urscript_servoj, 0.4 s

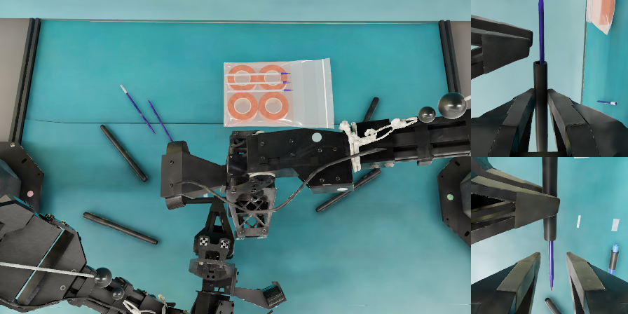R joints 3 19 -3 1 69 -2, -18 -4 121, 0 9 -100, 100 6 1, 19. L joints -30 46 -1 74 106 -45, -29 33 103, 99 -12 1, 1 3 -100, 8. Camera -167 7 801, 30 0 -95, 1 -100 0
servoj([0.0474, 0.3256, -0.0470, 0.0095, 1.1969, -0.0383]) # right
rq_move(176) # right
servoj([-0.5153, 0.8027, -0.0244, 1.2903, 1.8492, -0.7820]) # left
rq_move(220) # left

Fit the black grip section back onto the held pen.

servoj([-0.1409, 0.2223, 0.2246, 0.0346, 1.0041, -0.2131]) # right
rq_move(170) # right
servoj([-0.5427, 0.7549, 0.0833, 1.2528, 1.8515, -0.8554]) # left
rq_move(255) # left
